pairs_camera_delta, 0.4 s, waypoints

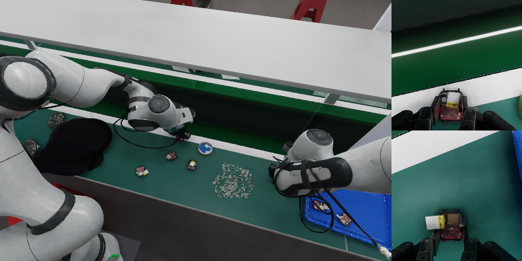R 350 222 892, -1 58 81, 82 47 -33, 36. L -71 25 1030, 15 32 94, 88 39 -27, 36. Camera 869, 0 -58 -81

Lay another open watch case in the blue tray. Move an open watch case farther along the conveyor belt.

R: position x=+1 y=+0 z=-1 rotation rx=+0.0 ry=-0.3 rz=-0.4 grip=-36 | L: position x=+0 y=+1 z=-1 rotation rx=+0.0 ry=+0.0 rz=+0.1 grip=-35
